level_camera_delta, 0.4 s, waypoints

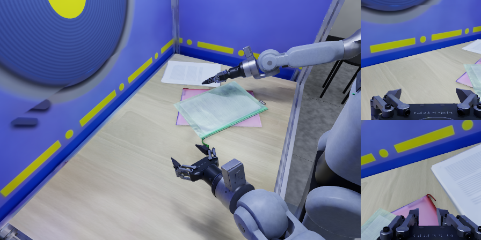R 110 622 858, -87 47 16, 35 35 87, 28. L 7 549 401, -51 34 79, 84 0 54, 88. Camera 685, -1 72 70, 100 1 0

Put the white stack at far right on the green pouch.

R445520571539471483499 L500500500500500500501
